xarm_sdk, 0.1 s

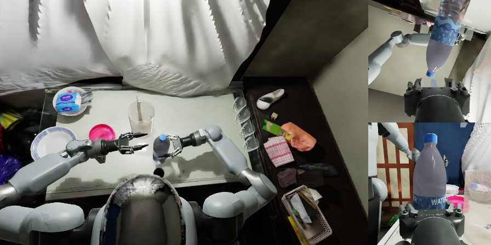R 330 -55 154, -21 97 -10, 98 22 0, 75. L 333 3 283, 10 -98 19, 95 4 -32, 59. Camera 7 -6 1165, 41 -17 -89, -7 -99 15
right.set_servo_cartesian([329.8, -55.0, 153.9, 178.2, -84.4, 104.3])
right.set_gripper_position(625)
left.set_servo_cartesian([333.2, 2.5, 282.6, -59.5, 68.3, -145.2])
left.set_gripper_position(497)

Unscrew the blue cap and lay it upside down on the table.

right.set_servo_cartesian([331.6, -57.4, 152.1, 178.4, -84.0, 103.9])
right.set_gripper_position(291)
left.set_servo_cartesian([335.9, -3.1, 286.7, -40.3, 72.2, -127.2])
left.set_gripper_position(501)
